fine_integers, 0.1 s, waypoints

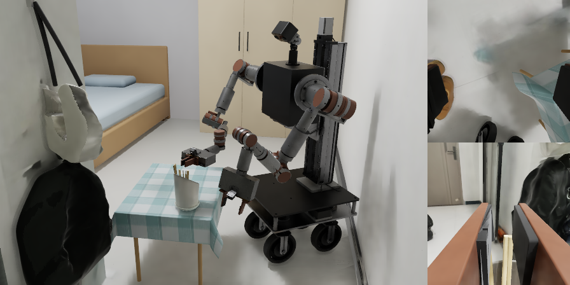R 563 126 237, 82 57 4, 57 -82 3, 13. L 460 444 160, 24 0 -97, 60 -78 15, 72. Camera 988 1678 923, -32 -88 -34, -94 34 0
56264,12582,23693,-18298,-5998,-19259,1329,46017,44422,15971,28699,10033,3565,7192

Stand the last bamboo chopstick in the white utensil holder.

56129,12577,23528,-18336,-5931,-19244,1219,46013,44435,15972,28702,10040,3567,7193
